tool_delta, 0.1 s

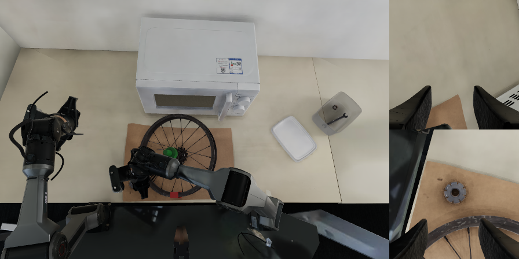R -156 866 104, -23 97 -10, -29 3 96, 52. L -350 729 265, -14 89 44, 34 -37 87, 41. Camera 984, 5 95 32, 100 -6 0

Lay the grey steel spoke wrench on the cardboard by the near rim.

R501501495499500500499 L500500500500500500501
